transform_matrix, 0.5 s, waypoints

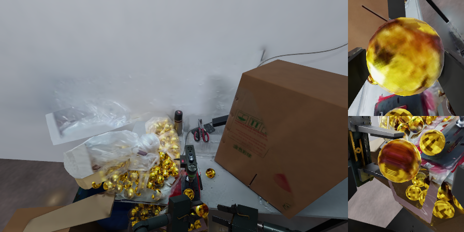R 342 -200 130, 39 85 -34, 66 -52 -55, 80. L 362 -120 112, 32 -87 -38, -65 9 -76, 55. Base. Camera 105 -1 891, 77 -1 -64, -1 -100 0
right matrix: 0.644 0.658 0.391 0.342 0.012 -0.519 0.855 -0.200 0.765 -0.546 -0.342 0.130; gripper: 0.080
left matrix: -0.692 -0.646 0.323 0.362 -0.490 0.092 -0.867 -0.120 0.530 -0.758 -0.380 0.112; gripper: 0.055
base: 0.000 0.000 0.000

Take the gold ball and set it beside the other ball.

right matrix: 0.646 0.659 0.386 0.342 0.011 -0.513 0.858 -0.192 0.763 -0.550 -0.338 0.128
left matrix: -0.697 -0.643 0.316 0.361 -0.480 0.091 -0.873 -0.123 0.532 -0.760 -0.372 0.113; gripper: 0.043
